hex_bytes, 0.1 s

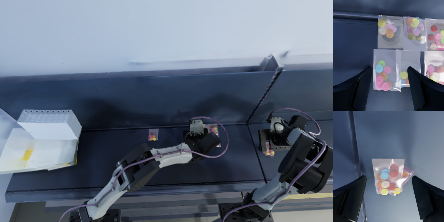R 498 890 394, -2 91 42, 100 -1 7, 81. L 145 889 431, 6 59 80, 99 -16 4, 63. Camera 914, -1 82 57, 100 1 0

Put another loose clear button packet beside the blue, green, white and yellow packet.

80080080080080080010A7FF80480280280F8059BC
